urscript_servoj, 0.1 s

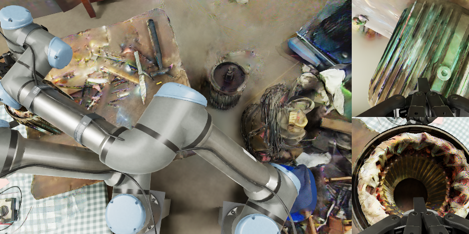R joints -23 -142 -38 -80 116 -76, 358 602 202, -34 31 -89, 60 80 5, 0. L joints 5 -131 -74 -132 54 -41, 245 691 139, 66 -69 -31, 55 72 -43, 0. Camera 81 -15 975, 29 12 -95, 14 -99 -8
servoj([-0.4035, -2.4828, -0.6592, -1.3989, 2.0245, -1.3179]) # right
rq_move(254) # right
servoj([0.0914, -2.2941, -1.2958, -2.3034, 0.9447, -0.7175]) # left
rq_move(255) # left

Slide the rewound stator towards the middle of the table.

servoj([-0.4116, -2.4811, -0.6648, -1.3967, 2.0273, -1.3285]) # right
rq_move(255) # right
servoj([0.0840, -2.2852, -1.3138, -2.2918, 0.9384, -0.7206]) # left
